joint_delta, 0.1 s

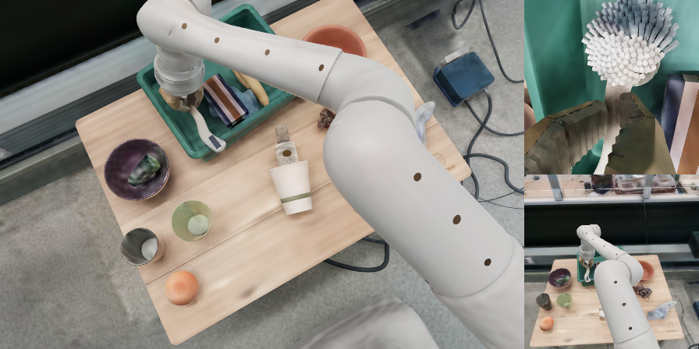R joints 21 71 37 25 -22 84 -151, 777 125 55, -5 25 -97, 13 -96 -25, 41. Camera 361 149 860, 22 -12 -97, -46 -89 0

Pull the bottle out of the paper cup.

R502500498501500500501501
